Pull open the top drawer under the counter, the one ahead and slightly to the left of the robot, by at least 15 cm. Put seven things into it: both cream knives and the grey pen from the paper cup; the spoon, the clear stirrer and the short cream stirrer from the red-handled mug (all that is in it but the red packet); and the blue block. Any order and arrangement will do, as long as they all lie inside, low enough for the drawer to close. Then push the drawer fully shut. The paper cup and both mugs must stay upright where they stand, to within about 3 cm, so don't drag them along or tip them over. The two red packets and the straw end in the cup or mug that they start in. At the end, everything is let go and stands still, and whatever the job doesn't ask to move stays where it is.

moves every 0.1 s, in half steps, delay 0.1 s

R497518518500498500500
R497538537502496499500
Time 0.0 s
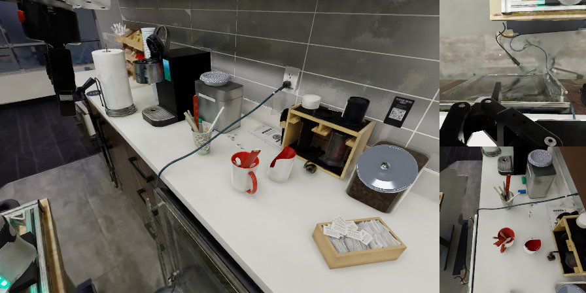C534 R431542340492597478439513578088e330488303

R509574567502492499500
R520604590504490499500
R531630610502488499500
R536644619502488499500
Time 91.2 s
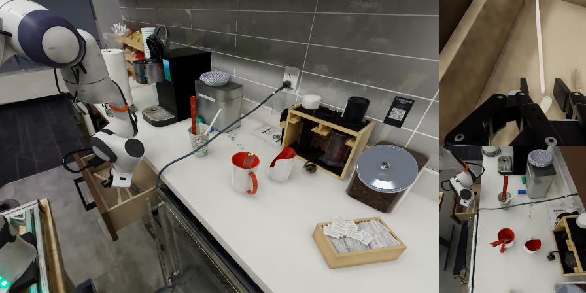C534 R379668430444576531549500587035e403510375

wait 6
R498476501
R498452501
R502408499
R502372499498502501500
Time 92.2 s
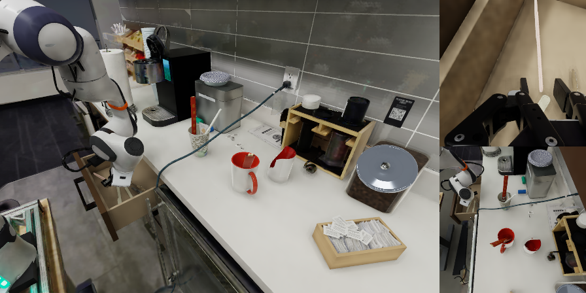C534 R380665430444577532549499587035e400505372

R525340488491506497500
R546322475483508493500
R585332458472516486500
R614350444464522480500
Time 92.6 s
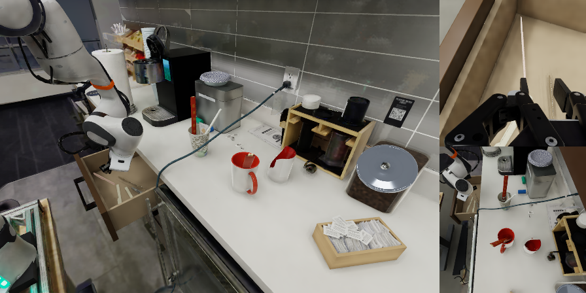C534 R387644431448580530553502585035e390492361

R636378433459526475500
R648402430454530473500
R654418432452532474479
R660428434449532472479
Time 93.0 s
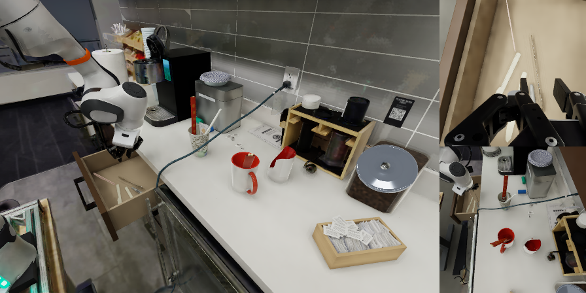C534 R409627422464592519565510575031e380483347

R668430440452534474482
R675432444452534474492
R682434444454534475500
R684436445457534476500
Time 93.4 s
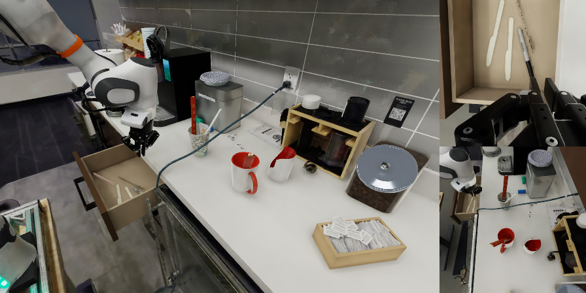C534 R432615413480598503578515560013e379481341

R688440446460534479500
R692448449462534481500
R696456450465534482500
R700462450467534483500
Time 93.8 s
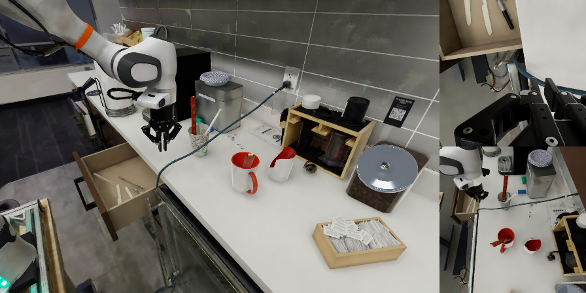C534 R457604405490599490589513543013e383483342

R701468452472536486500
R703470452475536489500
R707472452480534490500
R709474452482534489500
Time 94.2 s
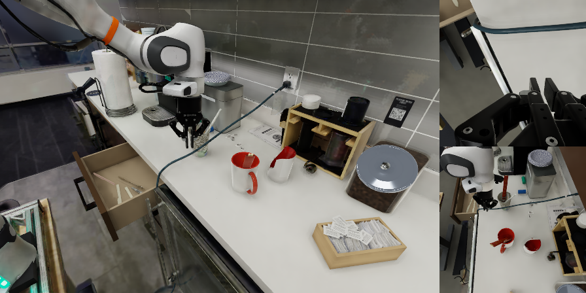C534 R482596397495598483596510526013e393487346

R709476452484534490500
R709476450484534490500
R693490453485532492500
R677504456487530494500
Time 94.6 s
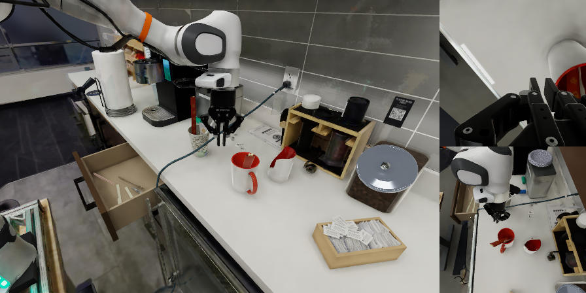C534 R506590391497598480599505511013e404494350

R628536467488522495500
R587562476491514499500
R551560488494508502500
R530546495495504504500
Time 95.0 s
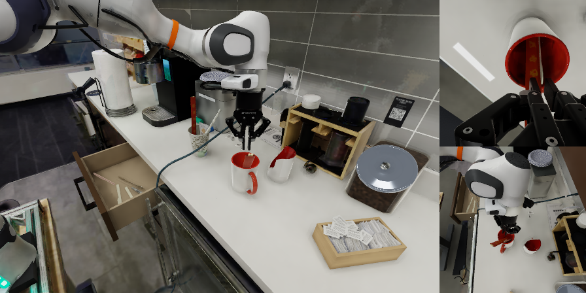C534 R522592385498597476600502501013e414504354

R524526496
R522516495
R517514493
R516516491
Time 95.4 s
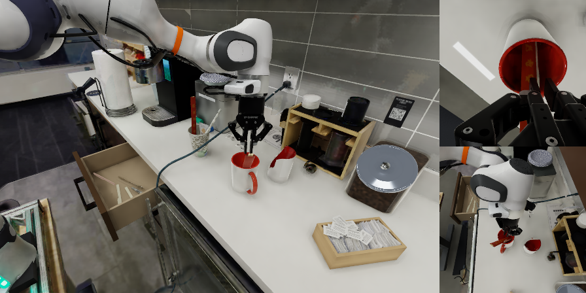C534 R524593386498597476600502501013e417506355

R515518493
R511516496
R506508500
hold
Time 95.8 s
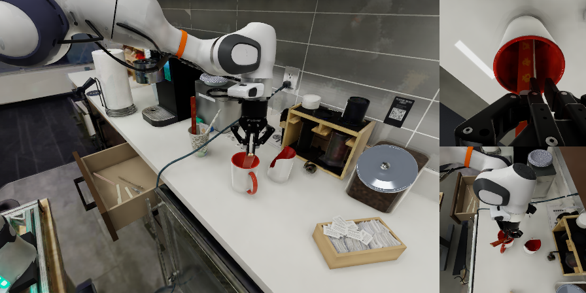C534 R525596384496597475600504500013e418508355

R499494503
R498492501
R497496499
R497498497
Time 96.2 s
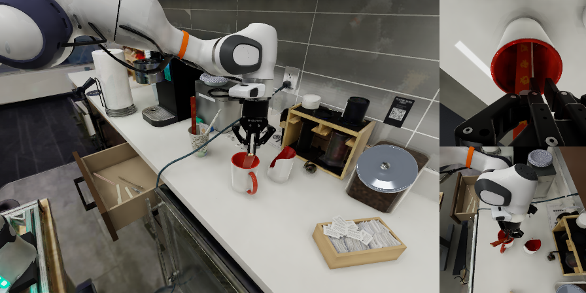C534 R526596385497597475600504500013e419509355

R495500497
R495500497
R495500497
R495500497
R495500497
R496518493501502497500
R495534491503502497500
R496548489
R500554487504500494500
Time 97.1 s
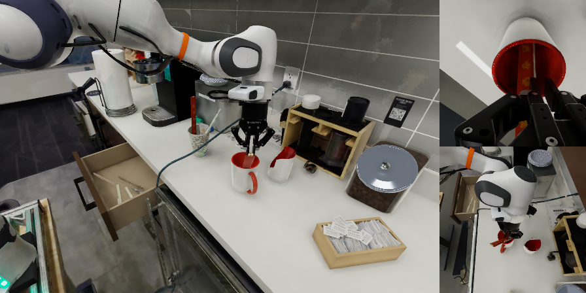C534 R525599384496597475600504499013e419509355

R501548489
R501542491
R501524496
R504512499
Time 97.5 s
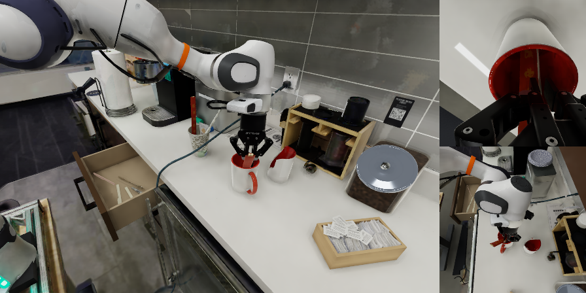C534 R525606382496597476600503499013e419509355

R504502501
R504500501
R504500501
R504500501
